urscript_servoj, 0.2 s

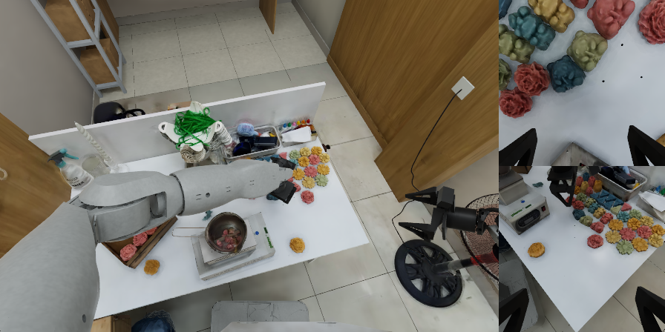R joints 31 -47 -13 101 -18 -3 60, 395 -386 295, 39 73 -56, 88 -47 1, 89. L joints 51 19 -95 -70 101 46 -36, 527 -45 109, 10 -9 -99, -54 -84 2, 76. Torso joints -49. Base. Head 0 60. Camera 160 59 956, 50 0 -87, 0 -100 0
servoj([0.5363, -0.8203, -0.2301, 1.7661, -0.3125, -0.0509, 1.0408]) # right
rq_move(3) # right
servoj([0.8985, 0.3238, -1.6634, -1.2180, 1.7628, 0.8009, -0.6296]) # left
rq_move(40) # left
set_torso([-0.049])
set_base([0.000, 0.000, 0.0000])
set_head([0.0000, 1.0521])

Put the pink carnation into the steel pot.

servoj([0.9079, 0.3494, -1.6888, -1.1714, 1.7049, 0.7937, -0.5257]) # left
rq_move(39) # left
set_base([0.000, 0.000, 0.0002])
